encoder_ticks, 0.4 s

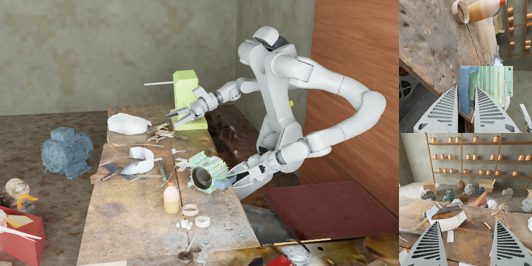R joints -143 4 9 -165 4 -24 6, 354 -266 168, 93 -2 -37, -1 -100 3, 119. L joints 141 37 -46 -128 -121 53 6, 260 234 62, 53 -62 -57, 32 -48 82, 36. Camera 923 1685 844, -32 -88 -34, -94 34 0
417,2090,2146,166,2090,1780,2114,119,3648,2468,1529,595,667,2648,2114,36

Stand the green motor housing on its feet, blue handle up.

417,2090,2146,166,2090,1780,2114,119,3456,2467,1691,874,992,2736,1598,37
